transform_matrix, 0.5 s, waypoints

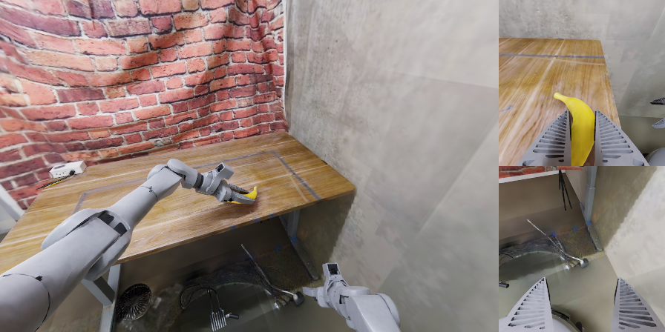R 439 -232 -212, 50 -1 -86, 1 -100 2, 119. L 693 47 49, 31 -72 -62, -92 -40 0, 44. Base. Camera 49 23 643, 83 2 -56, 1 -100 -3
right matrix: 0.863 0.011 0.505 0.439 0.021 -1.000 -0.014 -0.232 0.505 0.022 -0.863 -0.212; gripper: 0.119
left matrix: 0.251 -0.917 0.310 0.693 -0.572 -0.398 -0.717 0.047 0.781 0.002 -0.625 0.049; gripper: 0.044
base: 0.000 0.000 0.000

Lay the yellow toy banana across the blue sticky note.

right matrix: 0.864 0.011 0.504 0.439 0.021 -1.000 -0.014 -0.232 0.504 0.022 -0.864 -0.212; gripper: 0.120
left matrix: 0.251 -0.916 0.314 0.695 -0.570 -0.402 -0.716 0.062 0.782 0.001 -0.623 0.080; gripper: 0.038
